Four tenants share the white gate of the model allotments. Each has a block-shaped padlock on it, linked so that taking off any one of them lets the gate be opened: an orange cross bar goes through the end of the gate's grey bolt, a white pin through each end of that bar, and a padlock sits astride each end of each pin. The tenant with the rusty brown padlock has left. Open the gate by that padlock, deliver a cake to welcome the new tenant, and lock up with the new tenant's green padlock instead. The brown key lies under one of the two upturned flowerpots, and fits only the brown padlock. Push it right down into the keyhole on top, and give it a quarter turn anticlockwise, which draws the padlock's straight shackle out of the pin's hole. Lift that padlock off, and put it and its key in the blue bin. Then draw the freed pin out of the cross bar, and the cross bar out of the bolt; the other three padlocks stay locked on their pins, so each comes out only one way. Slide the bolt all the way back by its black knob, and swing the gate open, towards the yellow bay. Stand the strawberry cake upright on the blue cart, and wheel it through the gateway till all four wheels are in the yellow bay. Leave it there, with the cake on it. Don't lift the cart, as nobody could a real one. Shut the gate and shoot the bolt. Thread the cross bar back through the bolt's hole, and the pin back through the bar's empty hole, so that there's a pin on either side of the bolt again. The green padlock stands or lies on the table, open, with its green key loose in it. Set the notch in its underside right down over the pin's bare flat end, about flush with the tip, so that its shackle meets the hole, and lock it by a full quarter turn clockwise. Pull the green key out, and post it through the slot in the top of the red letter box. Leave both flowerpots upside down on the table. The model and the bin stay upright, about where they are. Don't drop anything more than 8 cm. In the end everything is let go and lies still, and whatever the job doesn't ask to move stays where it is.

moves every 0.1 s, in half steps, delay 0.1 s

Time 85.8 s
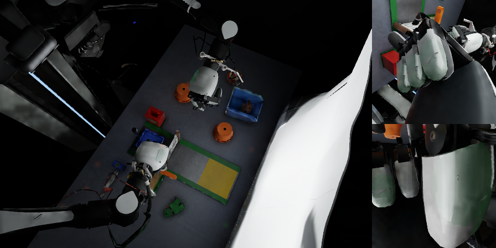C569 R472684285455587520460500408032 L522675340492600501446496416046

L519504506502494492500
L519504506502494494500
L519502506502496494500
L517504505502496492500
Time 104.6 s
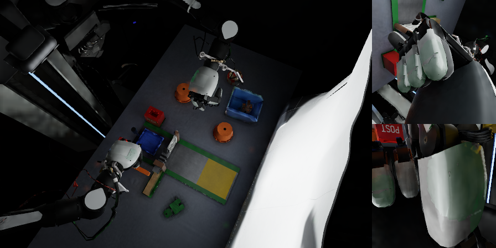C569 R449693286454586522458501409014 L522675340492600501446497416046

R481502343496506499490 L519502506502496494500
R482504364 L519502506502494492500
R485506382 L517504505502494492500
R489528417 L517504505502496494500
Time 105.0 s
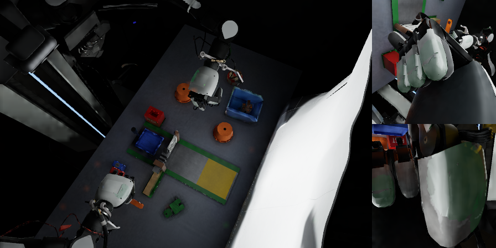C569 R445693260455587522457501410014 L522675340492600501446497416046

R493548441 L517502505502496494500
R494560467 L520502504500496494500
R496560486 L520502504500496494500
R499554496 L519502506502496492500
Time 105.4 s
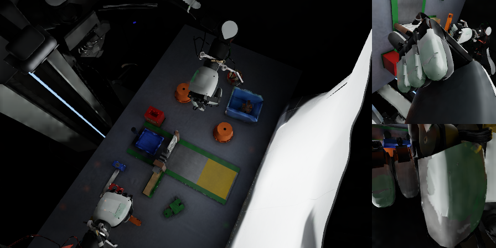C569 R443701249456587522456500410014 L522675340492600501446496416046

R499550497 L517504505502496492500
R499530497 L517504505502496494500
R499512497 L517504505502494494500
L518502504502494494500
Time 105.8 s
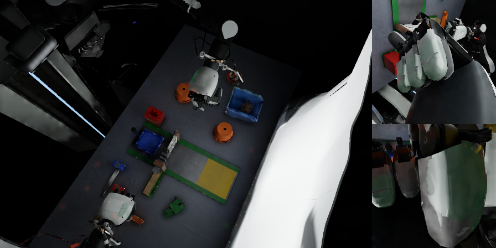C569 R443709250455587522456500410014 L522675340492600501445497416046

L519502506502496494500
L518502504501496492500
L518504504501496492500
L517504505502496494500
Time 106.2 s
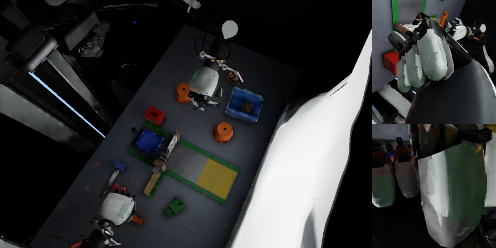C569 R444709249455587522456500410014 L522675340492600501446497416046

L517502505502496494500
L520502504502496492500
L519502506502496492500
L517504505502496494500
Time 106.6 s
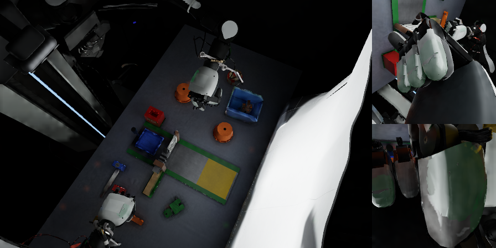C569 R444709249455587522456500410014 L522675340492600502446497416046

L518502504500494494500
L520502504500494494500
L519502506502496494500
L519504506502496492500
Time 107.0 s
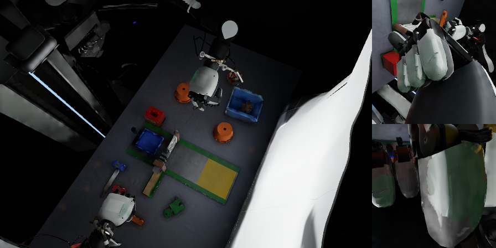C569 R443709249455587522456500410014 L522675339492600501446496416046

L519504506502496492500
L517504505502496494500
L517504505502496494500
R500500500500500500517 L498502480501506490482
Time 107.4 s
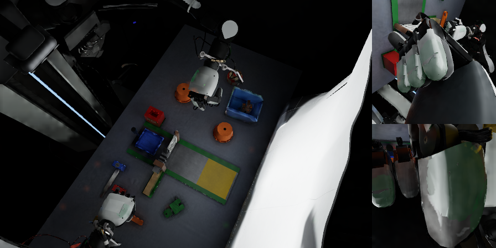C569 R443709249455587522456500410014 L522675340492600501446497416046

R500500500500500500517 L477502455500520485482
R500500500500500500513 L446500418499536483488
R502500501500500500508 L427498393497546482495
R502502501500500500506 L414498380496552480500
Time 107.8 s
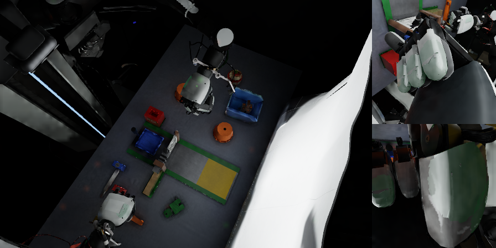C569 R443709249455587522456500410019 L514675331498600503433501426033

R500502500498500499506 L412498375496554480500
R500500500500500500505 L411500377493552481500
R500500500500500500505 L413498376491552482500
R500502500500500500505 L428502397492542485500
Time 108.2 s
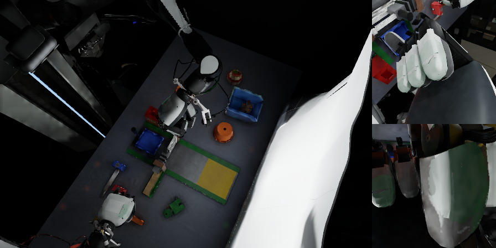C569 R443709249455587522456500410020 L497674311508600499411507454033

R500500500500500500505 L444504413493534487500
R500500500500500500505 L470522442495520490500
L492538466497508491500
L507530485499500491500
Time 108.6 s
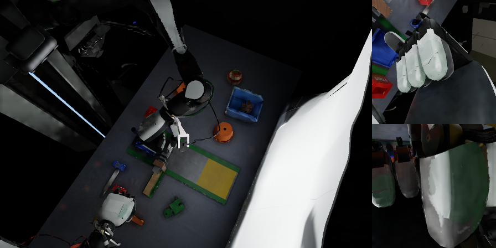C569 R443708249455587522456500410021 L485676297511599493404509475033

L513516492500498494500
L515504492497496495500
L518502491495496494500
L517500493496496492500
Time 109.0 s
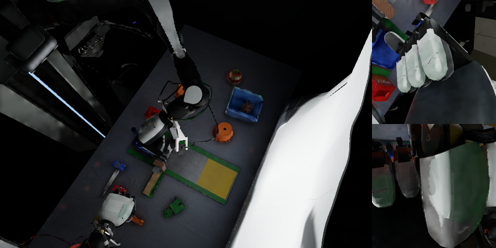C569 R443708249455587522456500410021 L485679297512599494404511475033

L519500493498496493500
L517502493497496495500
L517502493497496495500
L516502495497496495500
L518502495498496493500
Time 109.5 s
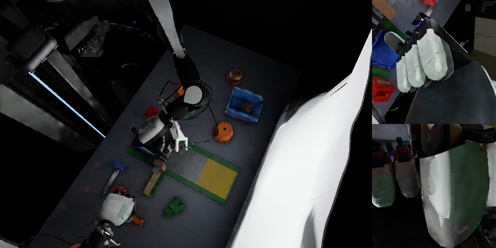C569 R443708249455587522456500410021 L485679297512599494404511475033

L519502493496496492500
L517500493495496494500
L518500495497494495500
L519516493497496495500
L519530493497496495500
L518536495500494494500
L516538495501496492500
L517524493498498493500
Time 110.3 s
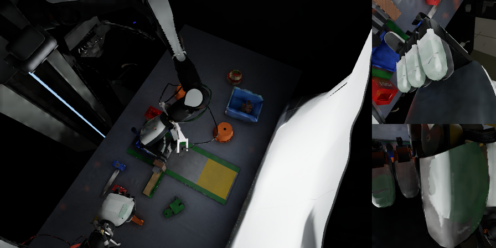C569 R443708249455587522456500410021 L485683297512599494404510475033

L517512493498496493500
L517504493498496493500
L517502493497496495500
L516502495497496495500
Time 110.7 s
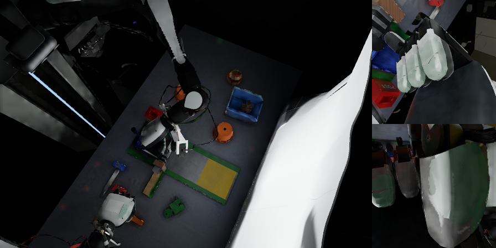C569 R443708249455587522456500410021 L485685297513599494404511475033

L516502495496496492500
L518502495496496492500
L518502495498496493500
L518504495498496493500
L519502493497496495500
L518502495497496495500
L518504495498496493500
